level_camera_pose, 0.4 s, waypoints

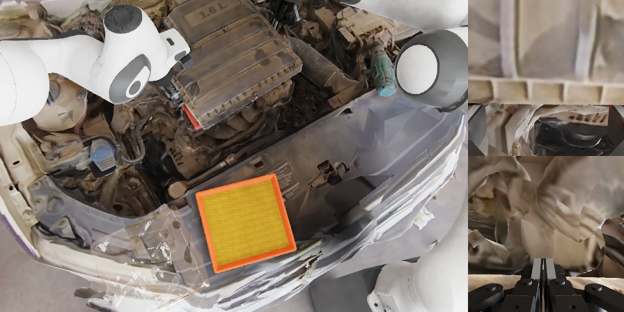R 123 788 767, -20 98 -1, 56 11 -82, 1. L -171 806 547, 9 98 19, 58 10 -81, 85. Camera 896, 0 92 40, 100 0 0
R531697442480598499556511418001 L457701387509598519558510419085

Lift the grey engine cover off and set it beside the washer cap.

R528693439477597496557510418000 L460696387512597521557510419085
